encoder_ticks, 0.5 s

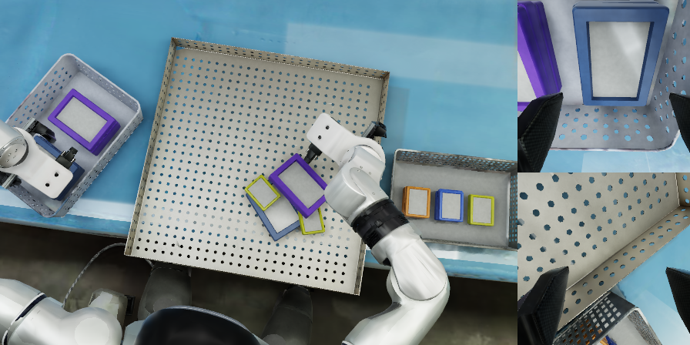R joints -85 -44 83 13 41 62 18, 391 -148 74, 46 -8 -88, 82 -34 46, 72. L joints -69 94 -90 24 4 -33 -54, 227 372 81, 5 13 -99, -93 38 0, 78. Camera 135 -35 966, 19 5 -98, 25 -97 0
1076,1551,2996,2191,2514,2750,2254,72,1265,3118,1021,2320,2089,1677,1436,78

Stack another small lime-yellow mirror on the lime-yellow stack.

968,1643,3159,2132,2428,2726,2401,72,1265,3118,1021,2320,2089,1677,1436,78
